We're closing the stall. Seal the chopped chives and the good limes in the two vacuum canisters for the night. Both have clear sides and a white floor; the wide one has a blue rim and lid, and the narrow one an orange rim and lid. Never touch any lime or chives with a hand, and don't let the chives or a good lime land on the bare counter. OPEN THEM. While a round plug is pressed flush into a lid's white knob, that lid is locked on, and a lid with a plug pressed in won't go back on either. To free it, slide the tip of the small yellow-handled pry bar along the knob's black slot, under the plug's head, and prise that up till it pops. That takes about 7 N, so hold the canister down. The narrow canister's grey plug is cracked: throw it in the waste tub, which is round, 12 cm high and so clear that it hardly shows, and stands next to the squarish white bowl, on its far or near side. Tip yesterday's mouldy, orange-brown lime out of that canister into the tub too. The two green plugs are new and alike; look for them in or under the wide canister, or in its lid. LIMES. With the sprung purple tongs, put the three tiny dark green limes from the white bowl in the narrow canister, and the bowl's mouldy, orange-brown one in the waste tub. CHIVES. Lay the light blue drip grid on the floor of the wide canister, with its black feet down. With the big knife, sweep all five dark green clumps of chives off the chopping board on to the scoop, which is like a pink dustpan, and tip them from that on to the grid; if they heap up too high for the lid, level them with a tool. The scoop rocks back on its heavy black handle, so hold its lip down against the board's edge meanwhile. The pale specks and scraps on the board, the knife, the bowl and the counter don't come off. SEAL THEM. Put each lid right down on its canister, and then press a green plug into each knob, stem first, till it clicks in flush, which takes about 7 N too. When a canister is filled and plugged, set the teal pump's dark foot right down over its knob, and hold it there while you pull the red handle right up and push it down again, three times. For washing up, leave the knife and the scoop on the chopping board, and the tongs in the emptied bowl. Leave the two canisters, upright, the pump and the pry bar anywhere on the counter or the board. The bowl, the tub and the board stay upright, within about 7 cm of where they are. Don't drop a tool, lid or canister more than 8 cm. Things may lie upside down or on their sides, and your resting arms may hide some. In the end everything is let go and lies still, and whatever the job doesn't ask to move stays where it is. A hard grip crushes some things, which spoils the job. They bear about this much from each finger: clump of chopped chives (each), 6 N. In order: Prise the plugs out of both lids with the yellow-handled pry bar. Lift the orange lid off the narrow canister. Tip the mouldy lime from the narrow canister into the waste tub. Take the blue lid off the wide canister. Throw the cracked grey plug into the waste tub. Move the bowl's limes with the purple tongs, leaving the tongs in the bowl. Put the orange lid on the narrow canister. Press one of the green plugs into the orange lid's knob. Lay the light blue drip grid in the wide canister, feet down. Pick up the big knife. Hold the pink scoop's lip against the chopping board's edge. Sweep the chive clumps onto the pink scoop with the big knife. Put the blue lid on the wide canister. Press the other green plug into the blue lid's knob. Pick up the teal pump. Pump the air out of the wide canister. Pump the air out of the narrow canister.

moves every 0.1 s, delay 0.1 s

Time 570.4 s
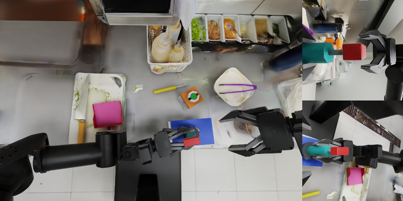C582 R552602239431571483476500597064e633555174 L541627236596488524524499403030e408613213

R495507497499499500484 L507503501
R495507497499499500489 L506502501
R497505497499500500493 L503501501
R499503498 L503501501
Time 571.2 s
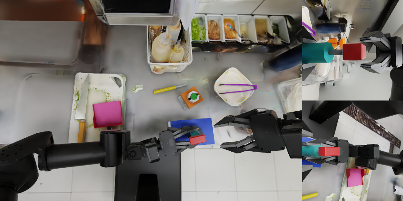C582 R550604238431571483475500597047e633555175 L545629237597493525525499403030e410614215

L503498500500501504490
L503499500499500504490
L504501501498500506490
L504500500498501507490
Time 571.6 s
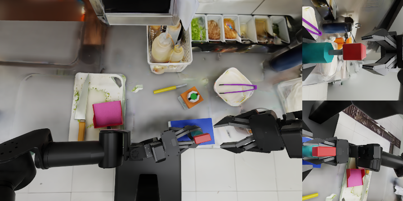C582 R550605238431571482476500597047e633555175 L547630238597501525525499403030e410612217

L504500500499501506490
L503500500500501504490
L502502500499500504490
L502503500499500504490
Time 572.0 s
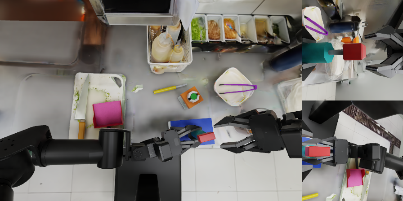C582 R550605238431571482476500597047e633555175 L548631238596510525525499403030e410609220

L501502500500501504490
L501504500499501504490
L501505500499500503490
L500504500
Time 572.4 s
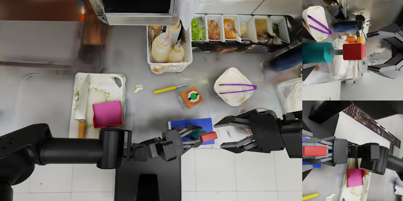C582 R550605238431571482476500597047e633555175 L548631238596514524524499403030e410608222

L500504500
L500504500
L500504500
L500504500
L500504500
L499504500
L499504500
L500504500
L500504500
L499504500
L499504500
L500504500
R494506499 L500504500
R490510498 L499504500
R489510496 L499504500
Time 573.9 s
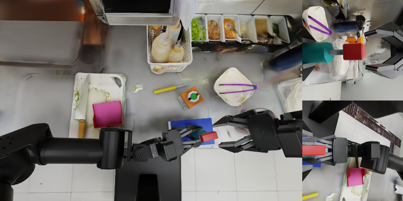C582 R549606238431571483476500597047e633556176 L549631238596515524525499403030e410608222

R494506497 L500504500
R495505498 L500504500
R495506499 L499504500
R494506498 L499504500
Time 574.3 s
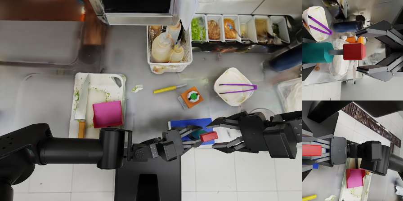C582 R546609237431571483476500597047e633557177 L549631238596515524525499403030e410608222

R494505498 L500504500
R494505498 L500504500
R495505498 L499504500
R496504498 L499504500
